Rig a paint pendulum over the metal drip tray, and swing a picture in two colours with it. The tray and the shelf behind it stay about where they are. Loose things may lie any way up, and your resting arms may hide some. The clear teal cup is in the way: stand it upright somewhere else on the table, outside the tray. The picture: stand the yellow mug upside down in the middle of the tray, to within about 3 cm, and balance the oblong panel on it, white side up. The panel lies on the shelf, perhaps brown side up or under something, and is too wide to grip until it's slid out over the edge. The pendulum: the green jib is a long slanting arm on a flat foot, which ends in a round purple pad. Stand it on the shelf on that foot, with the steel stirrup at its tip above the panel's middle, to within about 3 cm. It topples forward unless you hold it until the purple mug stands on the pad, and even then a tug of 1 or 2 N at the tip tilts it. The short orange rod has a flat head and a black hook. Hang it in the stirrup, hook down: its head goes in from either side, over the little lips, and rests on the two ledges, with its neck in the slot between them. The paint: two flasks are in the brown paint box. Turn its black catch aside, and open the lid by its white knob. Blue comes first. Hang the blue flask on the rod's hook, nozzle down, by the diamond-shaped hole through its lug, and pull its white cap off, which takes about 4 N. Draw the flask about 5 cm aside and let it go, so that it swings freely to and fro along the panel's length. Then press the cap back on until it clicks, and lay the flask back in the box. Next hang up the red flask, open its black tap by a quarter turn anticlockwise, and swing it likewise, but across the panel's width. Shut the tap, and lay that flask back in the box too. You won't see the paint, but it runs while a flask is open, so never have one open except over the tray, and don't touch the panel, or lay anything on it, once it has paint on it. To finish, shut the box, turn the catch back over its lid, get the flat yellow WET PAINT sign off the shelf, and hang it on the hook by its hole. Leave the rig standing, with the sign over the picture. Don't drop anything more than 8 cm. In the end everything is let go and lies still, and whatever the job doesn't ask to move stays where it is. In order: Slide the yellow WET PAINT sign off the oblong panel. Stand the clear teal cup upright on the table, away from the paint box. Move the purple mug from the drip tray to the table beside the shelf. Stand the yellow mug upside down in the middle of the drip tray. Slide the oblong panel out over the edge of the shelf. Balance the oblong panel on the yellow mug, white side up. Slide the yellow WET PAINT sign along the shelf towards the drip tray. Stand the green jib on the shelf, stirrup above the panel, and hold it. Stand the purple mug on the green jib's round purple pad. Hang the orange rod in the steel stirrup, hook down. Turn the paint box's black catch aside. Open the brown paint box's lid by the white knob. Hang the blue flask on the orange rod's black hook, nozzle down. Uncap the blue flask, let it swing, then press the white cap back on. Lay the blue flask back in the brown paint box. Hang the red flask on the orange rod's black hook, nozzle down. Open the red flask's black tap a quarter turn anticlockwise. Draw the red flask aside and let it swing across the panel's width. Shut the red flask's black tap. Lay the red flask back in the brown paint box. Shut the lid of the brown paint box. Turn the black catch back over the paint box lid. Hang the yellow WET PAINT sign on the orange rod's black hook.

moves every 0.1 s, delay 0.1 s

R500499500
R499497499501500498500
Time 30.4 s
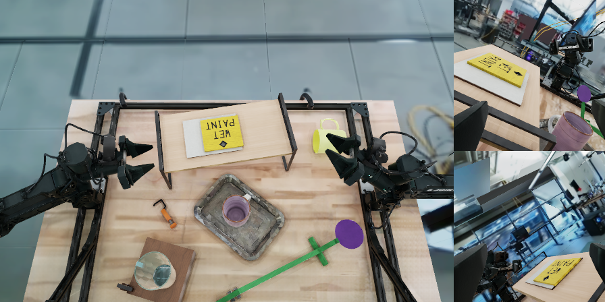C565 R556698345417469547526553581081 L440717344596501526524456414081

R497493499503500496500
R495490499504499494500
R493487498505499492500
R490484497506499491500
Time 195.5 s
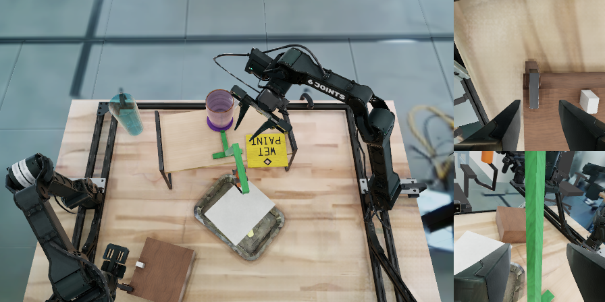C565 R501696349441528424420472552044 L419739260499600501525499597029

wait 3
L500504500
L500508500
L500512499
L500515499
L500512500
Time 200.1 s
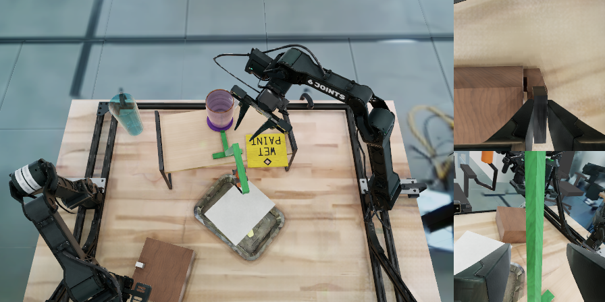C565 R501696349441528424420472552044 L419751259499600502403499525012

L500500501500500500513
hold
hold
hold
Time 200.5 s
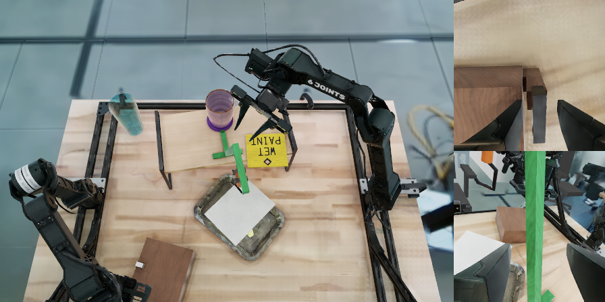C565 R501696349441528424420472552044 L419751260499600501403499525027

hold
L501497500
L500494500
L500488500
L500485500
L500485500
L500486500
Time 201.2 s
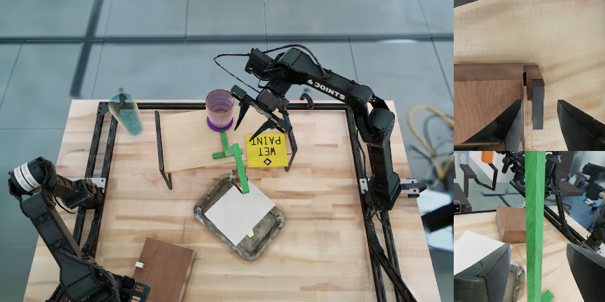C565 R501696349441528424420472552044 L419746260499600501403499525027

L500492500
L500497500
hold
hold
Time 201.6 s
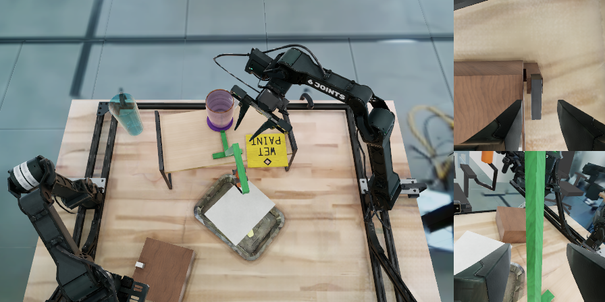C565 R501696349441528424420472552044 L419744260499600501403499525027

hold
L501500501500503500500
L502500502500506500500
L503500503500509499500
L503500505500512499500
L504500505500514500500
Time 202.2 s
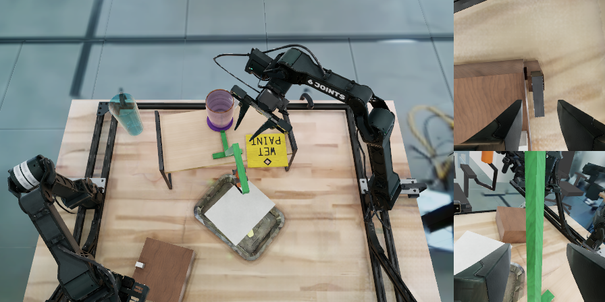C565 R501696349441528424420472552044 L420744260499600501406499534027

L505500505500516500500
L505501506501519499500
L505501507501521499500
L505500508500522499500
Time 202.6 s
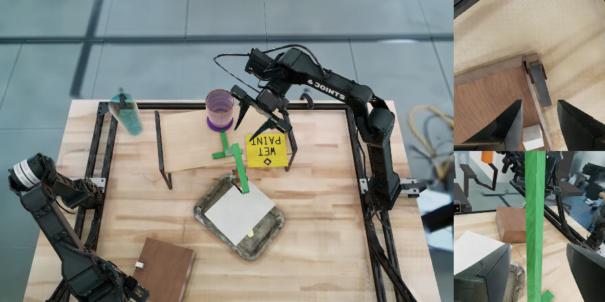C565 R501696349441528424420472552044 L421744263499600501417499555027

L506500508500522499500
L506500507500523499500
L506500508501524499500
L506500508501525499500
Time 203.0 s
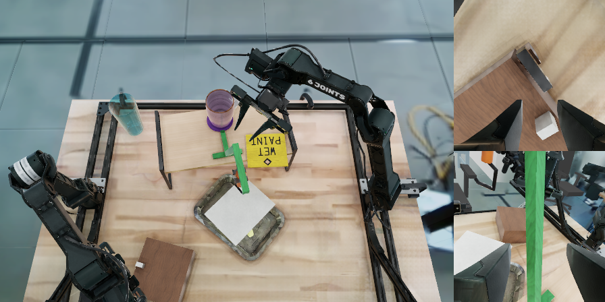C565 R501696349441528424420472552044 L424744266499600501438499578027

L506500509501525499500
L506501509500524499500
L505500508500524499500
L505500508501523500500
